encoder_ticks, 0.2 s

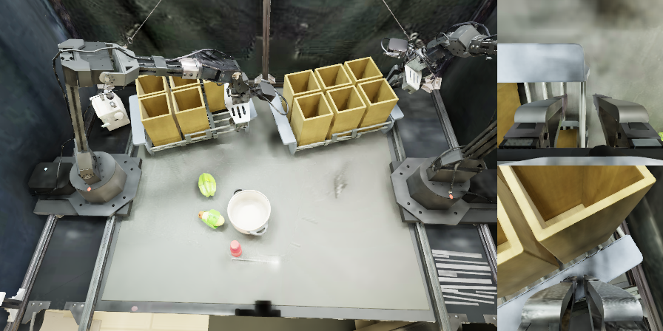R joints -93 -2 36 37 54 -101, 327 -382 95, 13 49 -86, 97 -23 2, 6. L joints 26 21 5 2 64 11, 201 90 65, 1 0 -100, -96 -29 0, 32. Camera -380 9 831, 49 4 -87, 4 -100 -3
990,2027,2458,2464,2664,902,6,2344,2284,2106,2067,2779,2178,32

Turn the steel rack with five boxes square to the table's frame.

962,2036,2494,2468,2644,860,6,2347,2286,2107,2066,2778,2175,28
